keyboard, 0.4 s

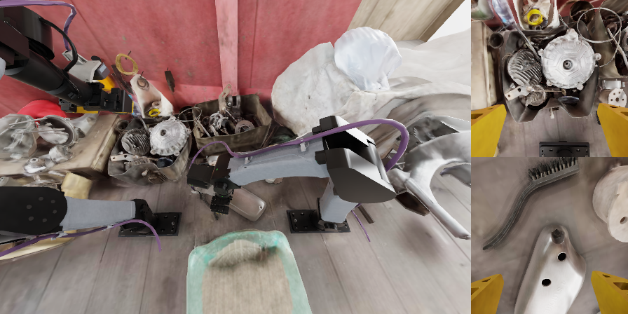R -51 546 175, -9 99 11, 17 -9 98, 85. L -370 269 346, -2 88 47, 100 1 2, 93. Camera 618, -1 84 54, 100 1 0

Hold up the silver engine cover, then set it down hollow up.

-
